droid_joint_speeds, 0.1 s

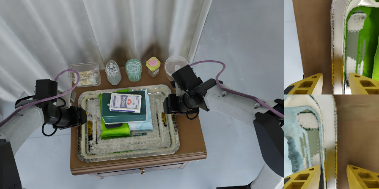R joints 29 107 62 -28 -12 30, 318 -94 21, 15 33 -93, 3 -95 -32, 35. L joints -1 96 50 -33 19 -7, 300 249 26, 17 -33 -93, 5 -94 34, 35. Camera 16 26 847, 41 -1 -91, -7 -100 -2

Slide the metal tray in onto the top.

[0.13, -0.33, 0.58, -1.01, 0.53, -0.01, 0.60, -0.12, -0.45, 0.51, -0.84, -0.51, -0.02, 0.60]
